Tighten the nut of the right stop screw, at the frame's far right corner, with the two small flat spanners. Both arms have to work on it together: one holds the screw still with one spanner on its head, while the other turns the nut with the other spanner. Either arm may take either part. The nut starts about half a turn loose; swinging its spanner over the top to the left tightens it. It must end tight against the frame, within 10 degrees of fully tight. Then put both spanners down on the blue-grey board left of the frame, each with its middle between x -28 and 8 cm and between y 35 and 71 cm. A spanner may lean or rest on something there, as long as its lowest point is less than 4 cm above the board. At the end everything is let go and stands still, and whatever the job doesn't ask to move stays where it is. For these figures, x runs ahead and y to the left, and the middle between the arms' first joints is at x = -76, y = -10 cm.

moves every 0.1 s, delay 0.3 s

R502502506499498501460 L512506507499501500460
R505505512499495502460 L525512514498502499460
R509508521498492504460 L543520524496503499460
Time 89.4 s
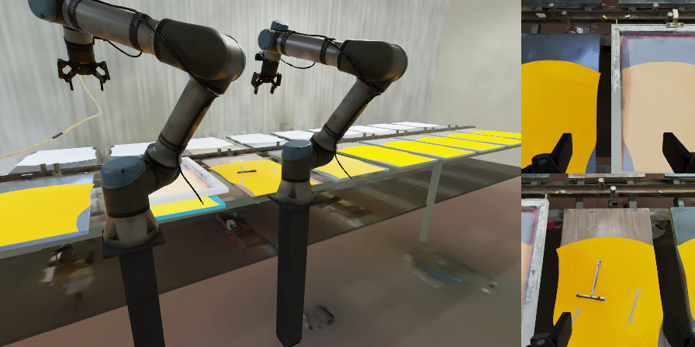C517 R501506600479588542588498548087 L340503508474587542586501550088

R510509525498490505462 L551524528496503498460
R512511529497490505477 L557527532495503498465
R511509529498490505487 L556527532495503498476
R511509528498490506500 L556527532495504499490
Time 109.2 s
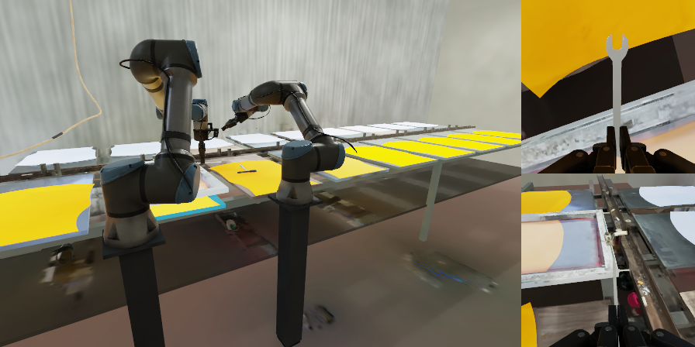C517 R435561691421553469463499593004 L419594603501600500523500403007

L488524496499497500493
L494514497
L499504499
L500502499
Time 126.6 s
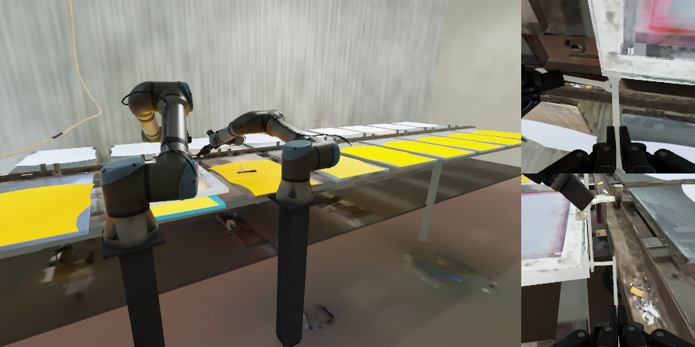C517 R391606689421553469463499593004 L372586674484569570412522458008

L487507494510500480492
L490506495508500484492
L494501497504499492492
L496496498
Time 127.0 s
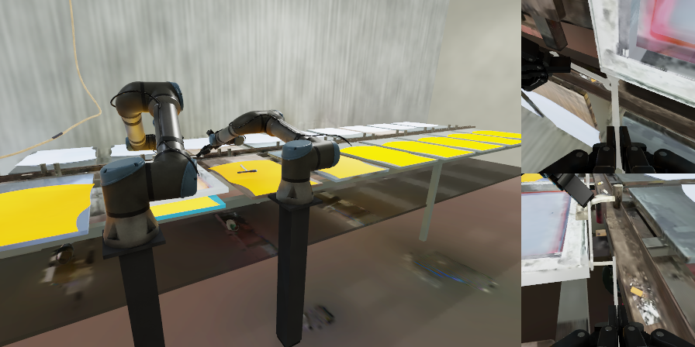C517 R391606689421553469463499593004 L367588671503561580423552463008

L496492498499500501492
L494488498
L499484500496500508492
L505481503494500514492
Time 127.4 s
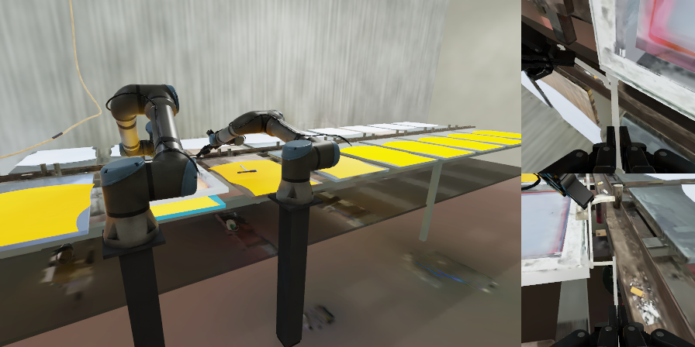C517 R391606689421553469463499593004 L364589670508556582429561465008

L516480508490500523492
L521481511488500526492
L527485513486500530492
L527488514486500530492
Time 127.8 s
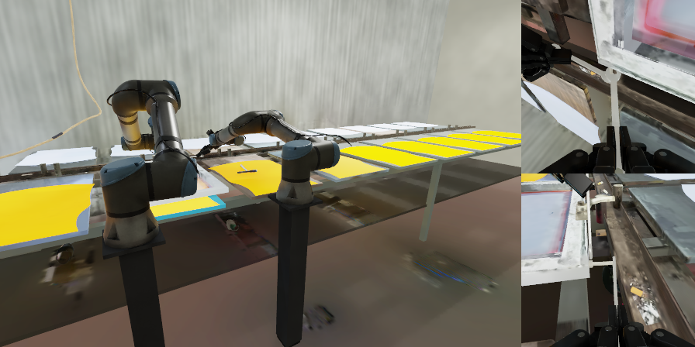C517 R391606689421553469463499593004 L364585670501562579423550462008

L528493514486501530492
L528498514486501529492
L528502513486500529492
L528504513486500530492
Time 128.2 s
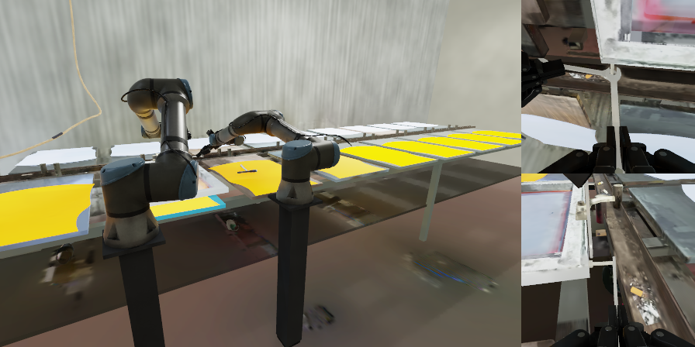C517 R391606689421553469463499593004 L373581674476571567411512456008

L523506511488500526492
L519507509490500521492
L510504505495500511492
L506501502498500504492
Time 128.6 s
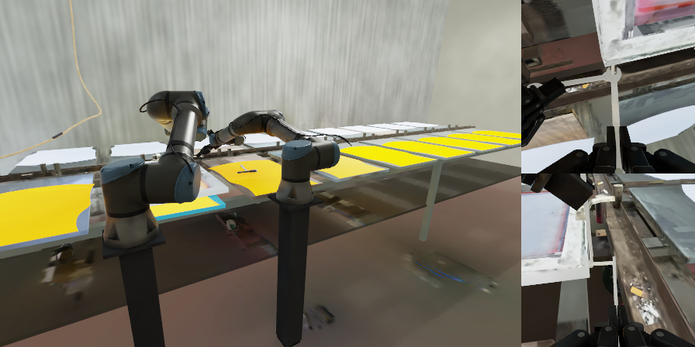C517 R391606689421553469463499593004 L383582679450568554414471458008

hold
L501497500
L500496501
L500497501
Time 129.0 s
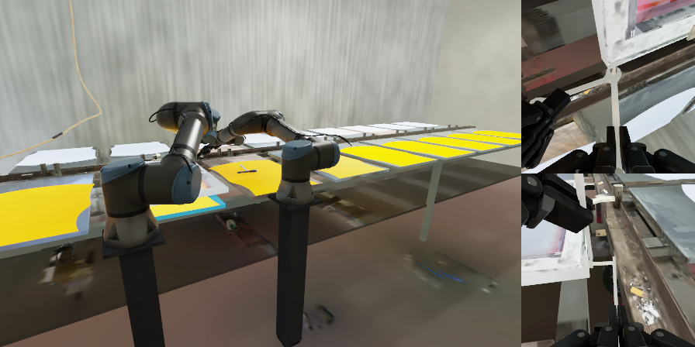C517 R391606689421553469463499593004 L387584680441564550419456461008

L500498501
hold
hold
hold
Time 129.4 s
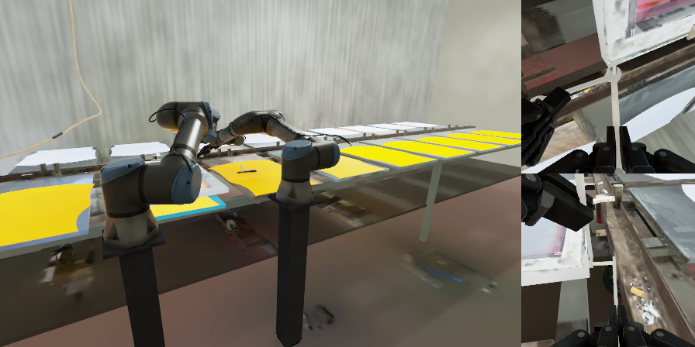C517 R391606689421553469463499593004 L387583681441564550419456461008

L500501499500500501492
L499502499
L499503499500501502492
L500504499
L500505499
L499505499
L499505499
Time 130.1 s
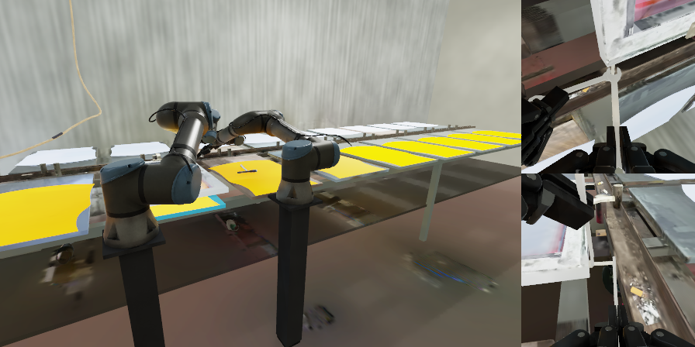C517 R391606689421553469463499593004 L386583681441563550419456461008

L499505499
L499505499
L499505499
L499506499
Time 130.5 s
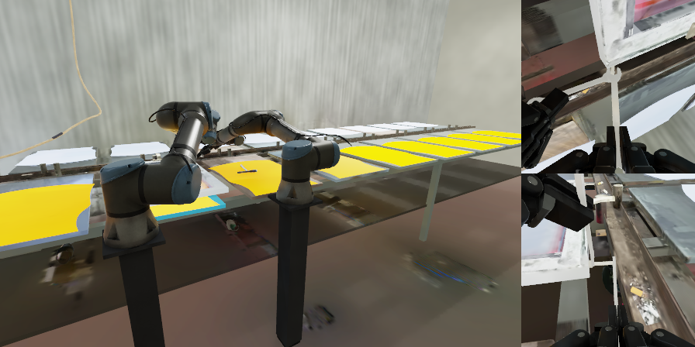C517 R391606689421553469463499593004 L386584680441563551419455461008

L499505499
L500504499
L500504499
L500504499
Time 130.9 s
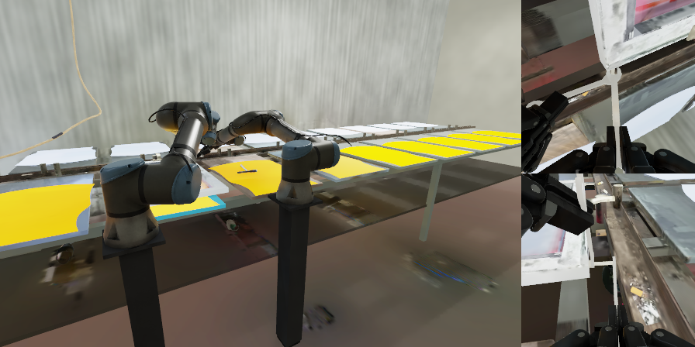C517 R391606689421553469463499593004 L386585680441563551419455461008

L500503500
L499504499
L499504499
L499503499
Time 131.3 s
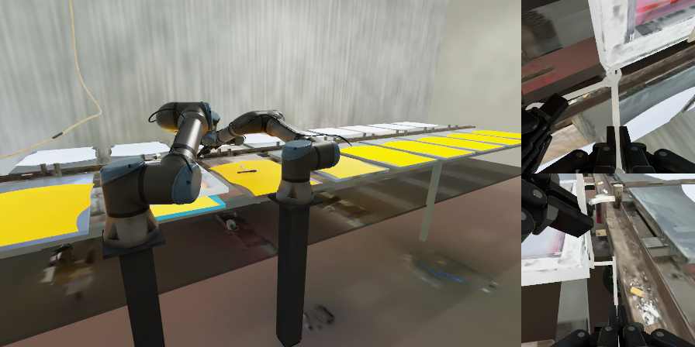C517 R391606689421553469463499593004 L385585680441563551419455461008

hold
L499502500
L500502500
L499503500
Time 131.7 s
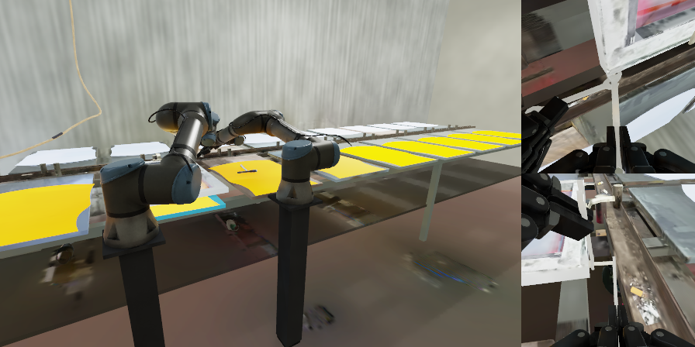C517 R391606689421553469463499593004 L385587680441563551419455461008

L499503499
L499503499
L500502499
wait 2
L497499499502500495492
L494497497505500490492
